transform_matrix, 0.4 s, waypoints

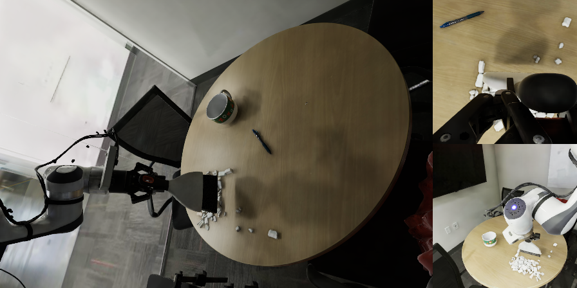R 486 138 245, 12 -56 -82, -98 -21 0, 39. Camera 282 -629 757, 38 67 -64, 12 -72 -68
matrix: 0.174 -0.978 0.119 0.486 -0.799 -0.210 -0.563 0.138 0.576 0.003 -0.818 0.245; gripper: 0.039

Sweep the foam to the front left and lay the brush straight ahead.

matrix: 0.046 -0.998 0.040 0.438 -0.860 -0.060 -0.507 -0.003 0.508 -0.011 -0.861 0.253; gripper: 0.000
